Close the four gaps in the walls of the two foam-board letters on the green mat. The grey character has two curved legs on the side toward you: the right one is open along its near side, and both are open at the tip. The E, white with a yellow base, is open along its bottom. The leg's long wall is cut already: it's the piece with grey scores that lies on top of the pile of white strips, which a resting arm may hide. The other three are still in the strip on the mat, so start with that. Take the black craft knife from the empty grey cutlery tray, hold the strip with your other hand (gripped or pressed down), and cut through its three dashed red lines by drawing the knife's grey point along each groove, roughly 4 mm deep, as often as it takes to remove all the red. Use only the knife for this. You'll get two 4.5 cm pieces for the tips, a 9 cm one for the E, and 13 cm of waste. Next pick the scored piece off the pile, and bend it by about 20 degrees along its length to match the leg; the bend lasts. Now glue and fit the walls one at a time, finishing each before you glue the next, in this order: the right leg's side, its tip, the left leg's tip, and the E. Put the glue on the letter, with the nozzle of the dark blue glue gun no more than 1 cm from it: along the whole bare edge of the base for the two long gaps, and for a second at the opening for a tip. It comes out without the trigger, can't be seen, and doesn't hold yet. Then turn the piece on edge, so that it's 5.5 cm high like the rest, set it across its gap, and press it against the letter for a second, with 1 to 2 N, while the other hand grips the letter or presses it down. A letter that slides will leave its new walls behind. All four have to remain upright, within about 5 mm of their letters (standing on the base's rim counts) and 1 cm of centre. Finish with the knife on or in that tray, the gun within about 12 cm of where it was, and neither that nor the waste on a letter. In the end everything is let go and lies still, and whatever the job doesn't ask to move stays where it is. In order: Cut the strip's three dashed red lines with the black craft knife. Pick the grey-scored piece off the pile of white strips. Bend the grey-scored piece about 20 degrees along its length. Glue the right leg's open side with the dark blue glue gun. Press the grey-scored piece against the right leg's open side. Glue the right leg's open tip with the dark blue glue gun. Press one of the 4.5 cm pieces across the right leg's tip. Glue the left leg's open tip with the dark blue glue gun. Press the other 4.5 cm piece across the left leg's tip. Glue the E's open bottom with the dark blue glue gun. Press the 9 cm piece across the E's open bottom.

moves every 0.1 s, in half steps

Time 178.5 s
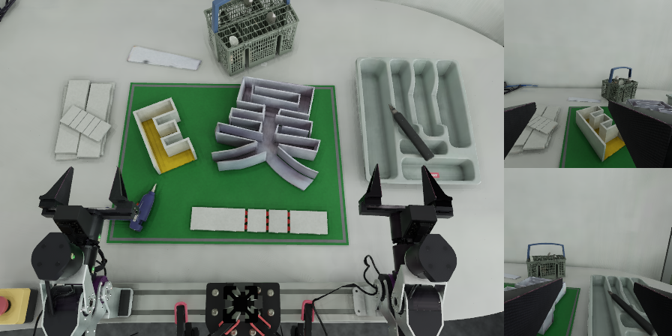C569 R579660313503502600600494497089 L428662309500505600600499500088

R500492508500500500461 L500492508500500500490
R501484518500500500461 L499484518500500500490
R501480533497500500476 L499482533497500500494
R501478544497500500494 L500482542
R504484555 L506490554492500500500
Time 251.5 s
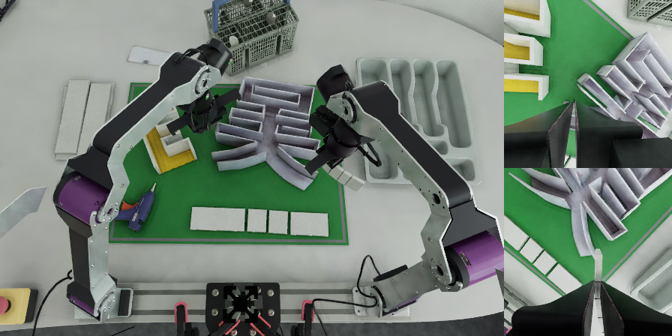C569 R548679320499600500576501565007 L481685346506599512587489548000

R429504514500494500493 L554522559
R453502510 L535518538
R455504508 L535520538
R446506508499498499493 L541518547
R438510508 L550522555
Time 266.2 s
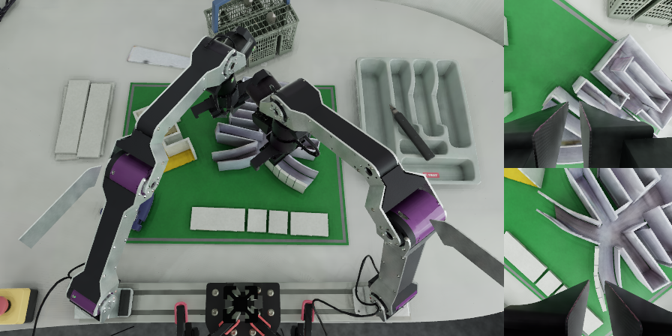C569 R523687326499600500573501568020 L489691357506599511589490545021

L448460484506506500539
L446474477507508501519
L439482467507516501506
L431486462506514503500
L429482460507512504500
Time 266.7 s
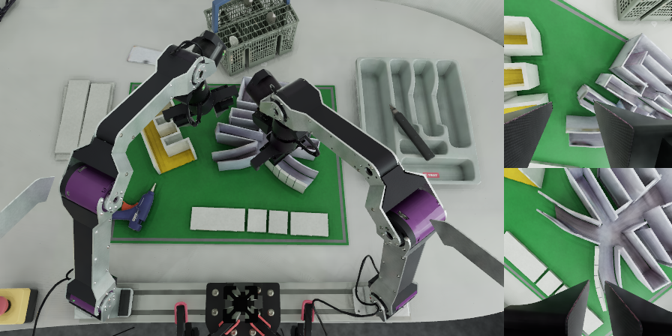C569 R523687326499600500573501568020 L476687350506599514594490533049

L434484456507516504500
L438486458506514503500
L439488453508516503500
L442492448510520504500
L453492453507516504500
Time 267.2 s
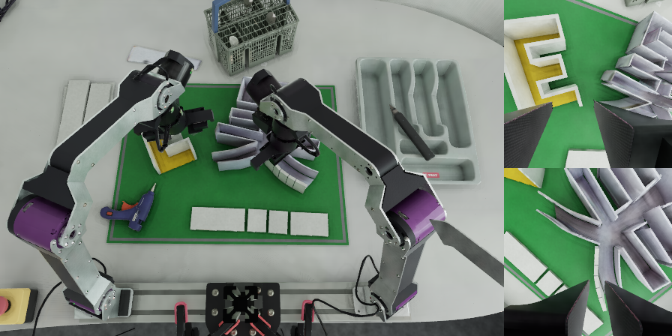C569 R523687326499600500573501568020 L465685340506598517598491517049

L456494453510520504500
L453498448511528506500
L465498459507516504500
L469498458508514503500
L465500448511526506500
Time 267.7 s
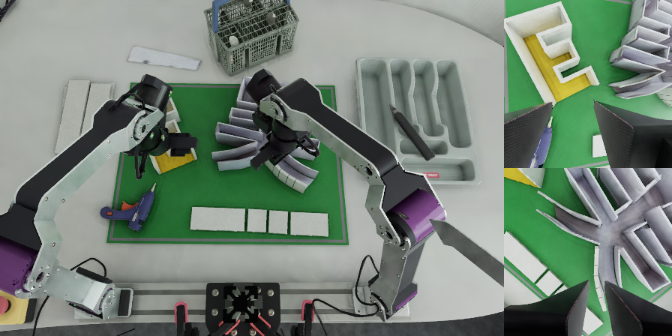C569 R523687326499600500573501568020 L457685330508597522600493497049

L470500453507518504500
L472500455510518504500
L467504448513528504500
L473504456507516504500
L473504456508512503500
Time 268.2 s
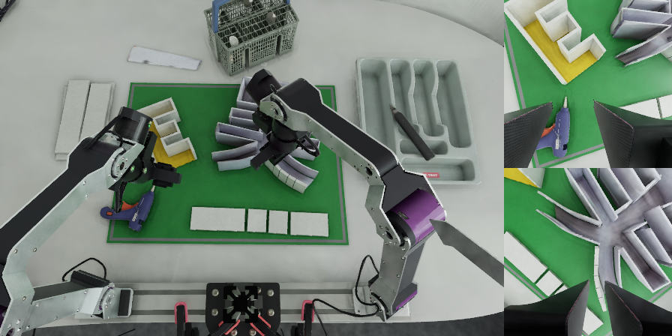C569 R523687326499600500573501568020 L450687316508596527597499475049

L470510448510520504500
L473508453506512503500
L473510453
L469516446
L467520439
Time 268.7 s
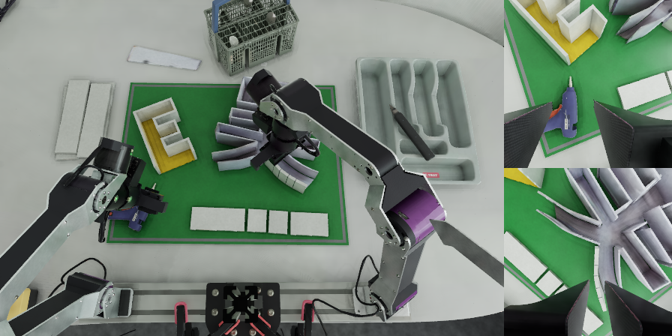C569 R523687326499600500573501568020 L444690304509595529595501468049

L476514456
L480512466
L483512469
L484514470
L486510477
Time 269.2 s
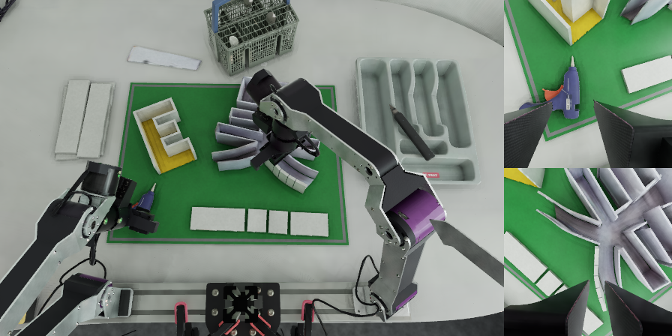C569 R523687326499600500573501568020 L440693296509595529595501468049

L487508482
L490506484
L492506486
L492506486
L492506486
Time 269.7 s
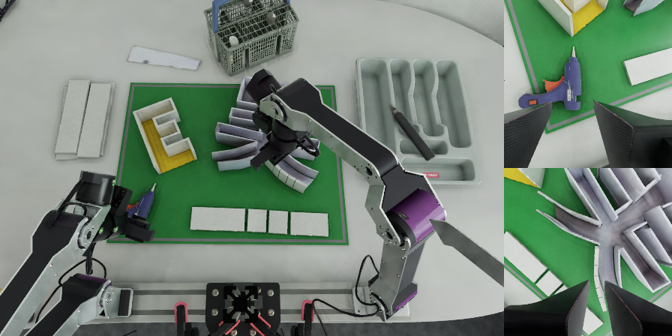C569 R523687326499600500573501568020 L439695292509595529595501468049

L492506489
L494504494
L497502497
hold
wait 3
L494528494500500500494
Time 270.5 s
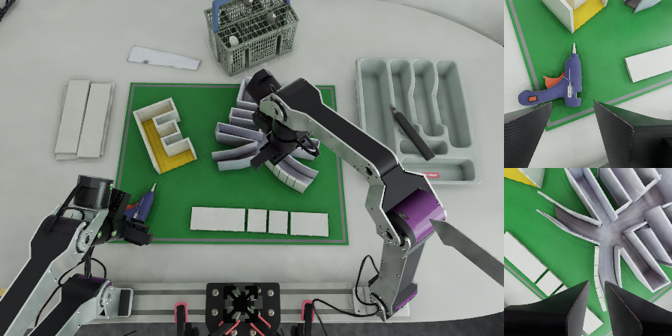C569 R523687326499600500573501568020 L438695291509595529595501468049

L492556492500502500494
L493560490
L494550492
L499540496
L500538497
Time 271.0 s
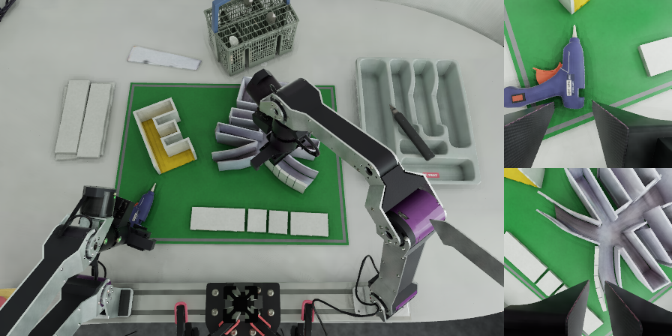C569 R523687326499600500573501568020 L437707290509595530594501467045

L500530500
L501520501
L503510503500500500460
L501504501500500500460
L500502500500500500471
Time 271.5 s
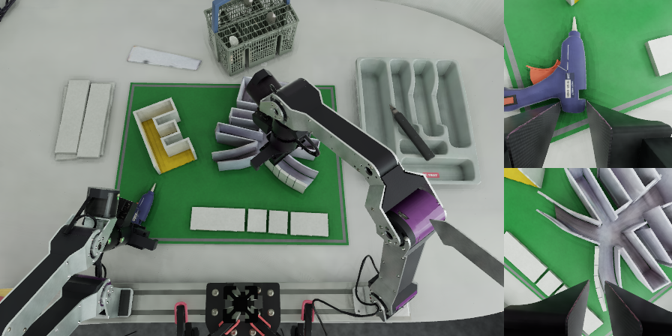C569 R523687326499600500573501568020 L437710290509595530595501468029

L500502500500500500472
L500502500500500500472
L500484500
L500466500
L500444506
L500430514506500500490
L501422516508500500490
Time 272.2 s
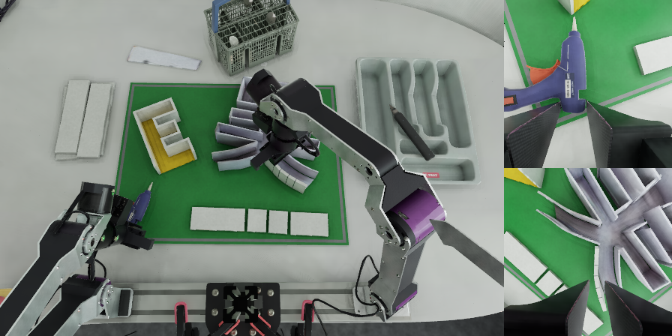C569 R523687326499600500573501568020 L437701289509596527595500467029

L501418513506500500490
L501444510506500500490
L501474510506500500490
L501492504
L500496503
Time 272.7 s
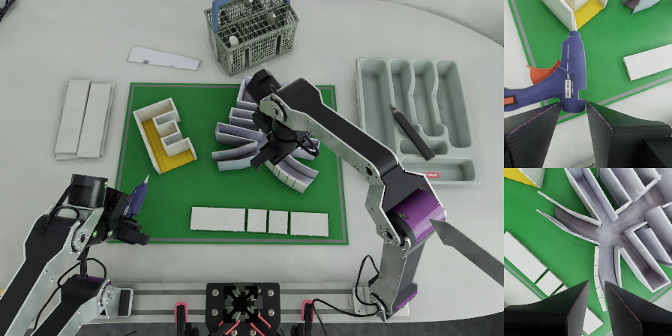C569 R523687326499600500573501568020 L437693290509595529595500467029

L500496503
L500496503
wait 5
R531496494501498501540 L528492500497496497490
R559494489504496504540 L557484500493490496490
R578490484506498506529 L574480503492496497490
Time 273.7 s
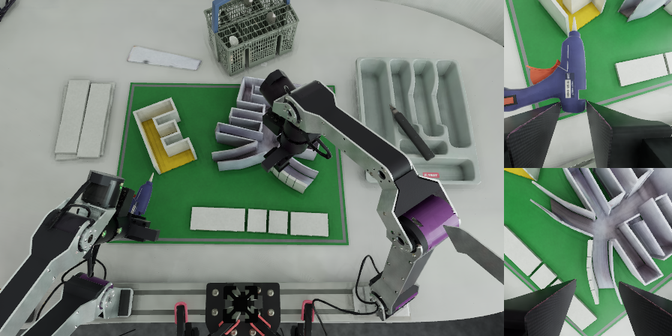C569 R530686325497600501572501570057 L444691290510596527597497475029

R549492487504498504509 L551488503494502500490
R549492487503498503500 L549490501493500499490
R559494486504496504500 L559486503492492497490
R578492484506498506500 L572482504490494496490
R551494489504498504500 L548488503493498499490
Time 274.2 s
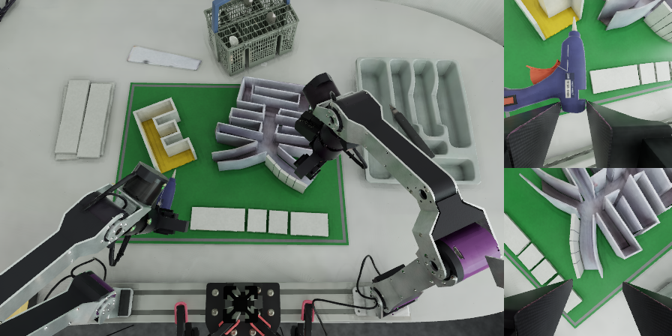C569 R545685322494600504569501572063 L458687291512597522598492480029

R549494487504500504500 L548490503493498499490
R559494486504496504500 L561486501490492499490
R578492484504498504500 L574482503490492499490
R549494490504500504500 L548490503493498499490
R548494489504500504500 L548494503493498499490
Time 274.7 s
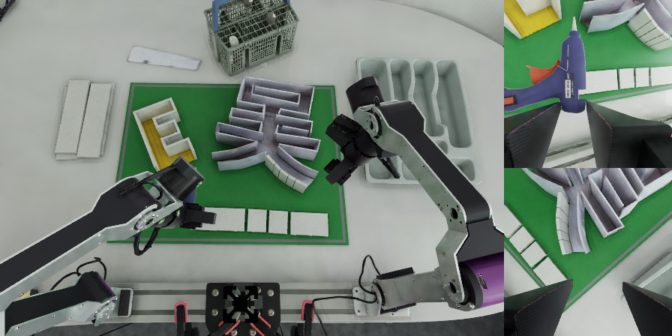C569 R557683320491599506568502573063 L470684292513598517598490486029

R559494486506494506500 L561490501492492497490
R576492483506498506500 L575488501490492496490
R549496487 L549494501493496499490
R548496489503502503500 L549496501493496499490
R559496486504496504500 L561494501492490497490
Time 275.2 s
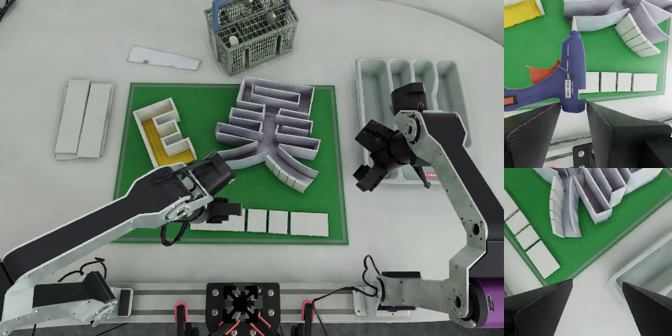C569 R570682318486599509564502577063 L482681292513598512599487495029

R575494482504498504500 L576492503490492496490
R548496486 L551498503492496497490
R548496486501502504500 L549500501492496497490
R559494486503496506500 L562500500492490497490
R576492483504500504500 L578498501490490496490
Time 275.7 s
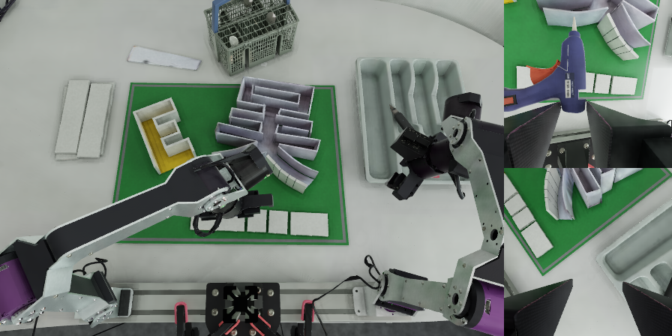C569 R587681314482598512561501579063 L499679293517598507598482505029

R549494490 L552502501492496497490
R548494492503500503500 L551504503492496497490
R559494489503494506500 L564504501492490497490
R576494486503500506500 L578504501490490496490
R549496493 L552506501492496497490
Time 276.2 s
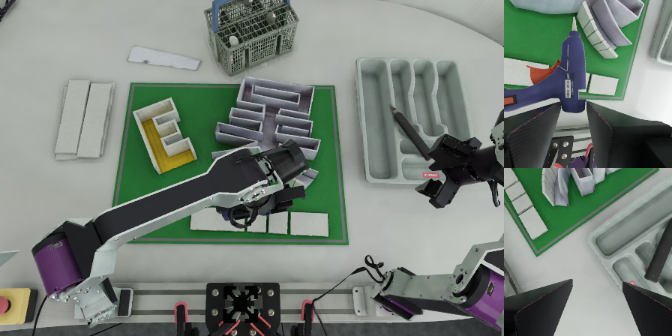C569 R601679311478597514559501581063 L514679294521598502597479513029

R549496493503500503500 L551510503493494499490
R561494490506494506500 L562508503492490497490
R576494486504498507500 L578510501489490494490
R548496492 L551510500492494497490
R549496493503500503500 L549512501493494499490
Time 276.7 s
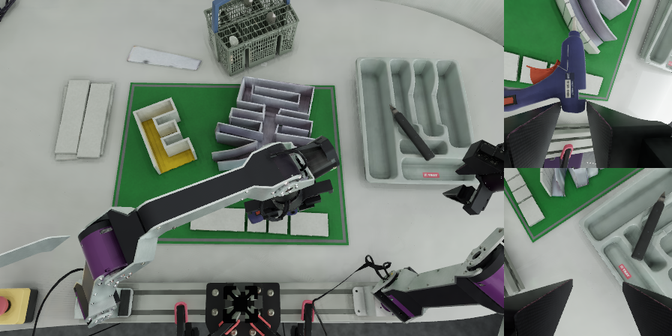C569 R614678309474595517556501583063 L527680294523597497595478523029

R561494490504496504500 L564508501492490497490
R572494487503500506500 L575508501490492496490
R551496492 L552512501492496497490
R524498499 L542512503493496499490
R506500500 L538508501493494499490
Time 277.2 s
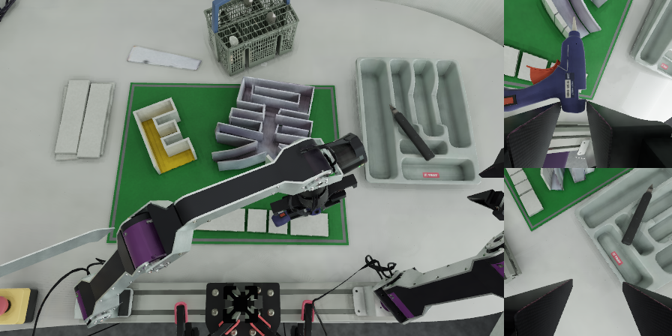C569 R625677307472594518555501583063 L540681295526596493593477530029

L540506500494494497490
L533508499
L525506500496498499490
L520504500
L517504500497498497490
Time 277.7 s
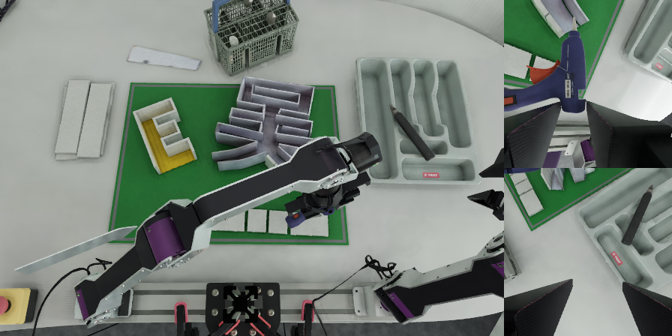C569 R625677307472594518555501583063 L546682295528596491591477533029

L516504499496498499490
L517504497
L517504500497498500490
L513504499
L504504499
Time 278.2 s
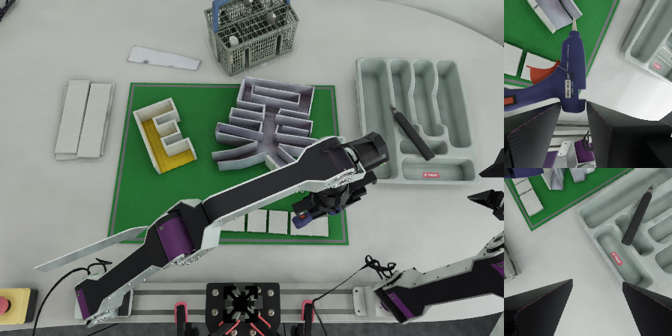C569 R625677307471594518555501584063 L550683295528595490591477535029

hold
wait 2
L500526497
L501554499
L499566499
L497566497
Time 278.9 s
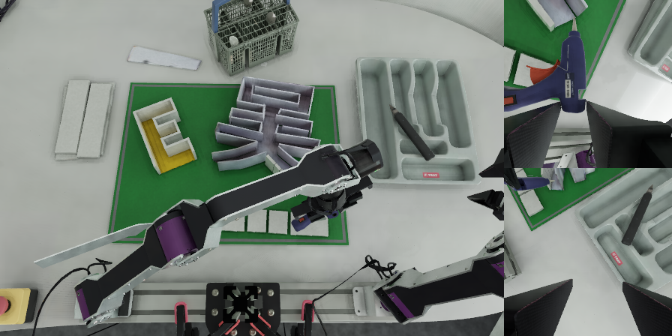C569 R625677307471594518555501584063 L550691295529595490591476535029

L497546497
L497528497
L499518499
L501516499
L501510499
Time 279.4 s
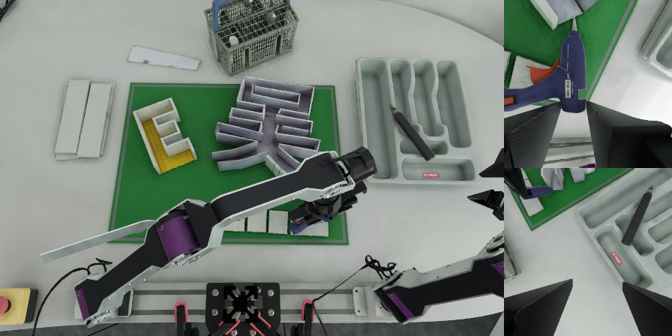C569 R625677307471594518555501584063 L550698295528595490591477535029

L501504499
hold
hold
hold
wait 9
L500470500
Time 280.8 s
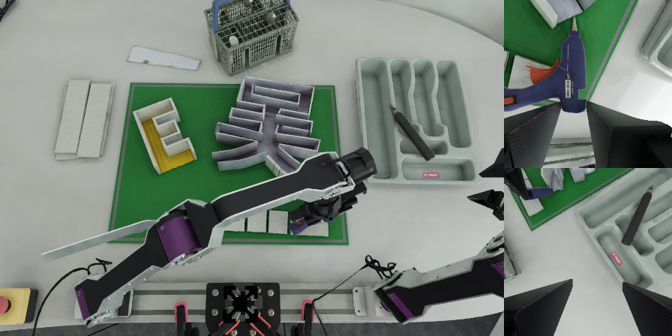C569 R625677307471594518555501584063 L550698295528595489591477535029

L500438500
L503416503
L504408504
L504442504
L504478504
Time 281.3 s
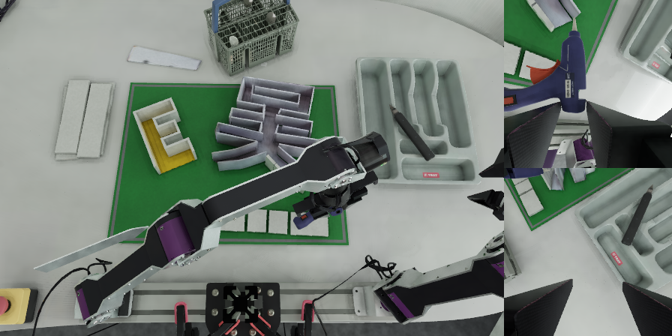C569 R625677307471594518555501584063 L551682295530595490590475535029

hold
L497504500
L497502500
hold
hold
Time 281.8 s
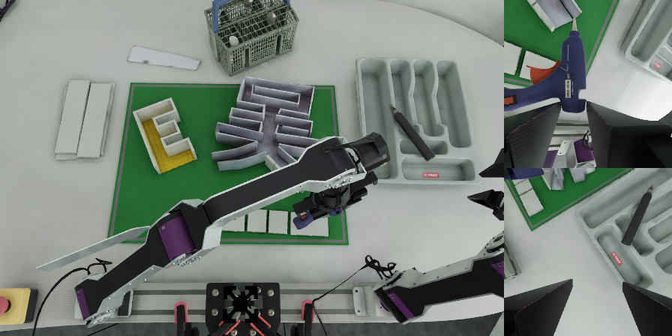C569 R625677307471594518555501584063 L550683295529595490591477535029

hold
L469498500504504501490
L439496499508508503490
L419488496510510504490
L446484503507504501490
L446484503507504501490
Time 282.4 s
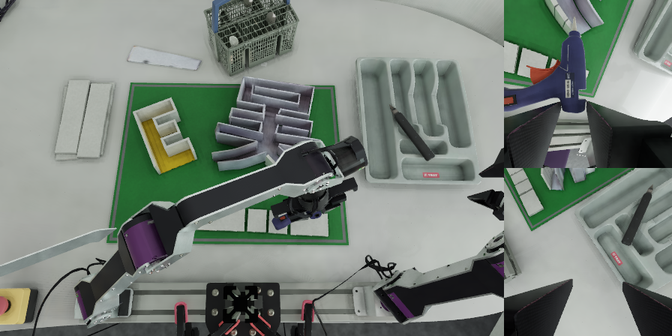C569 R625677307471594518555501584063 L539682293525596491593478529029

L436490501511510503490
L419490501511510506490
L449488503507504501490
L449488503507504501490
L438492503511510503490
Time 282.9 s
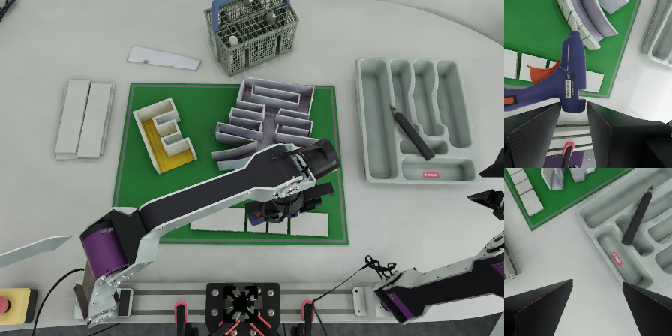C569 R625677307471594518555501584063 L525681293522597496596479519029

L421492500511510506490
L448490501507504501490
L449492503507504501490
L438496503511510503490
L421496500511510506490
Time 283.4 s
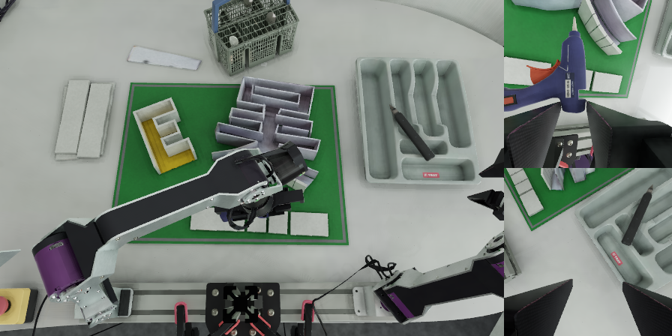C569 R625677307471594518555501584063 L510680292518598501598482509029

L418496500513510504490
L419500501513510504490
L419500499511508503490
L449500500507504501490
L449502503508504503490
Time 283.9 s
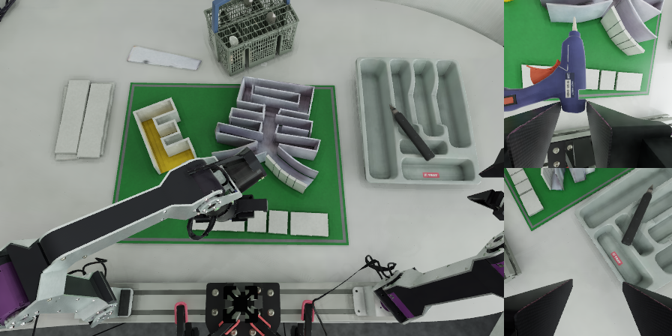C569 R625677307471594518555501584063 L494680291516599506599484501029

L438506503510510504490
L424508500510508504490
L421508500511508503490
L421510500513508504490
L421512500513508504490
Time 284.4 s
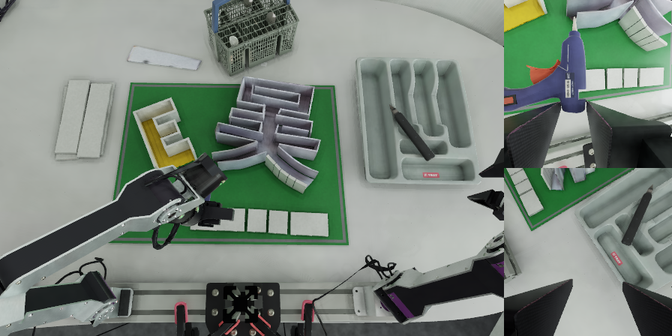C569 R625677307471594518555501584063 L477683291513598513599489488029

L422516499511508503490
L424516500511508503490
L422518499513508504490
L451510501508502503490
L451512501508502503490
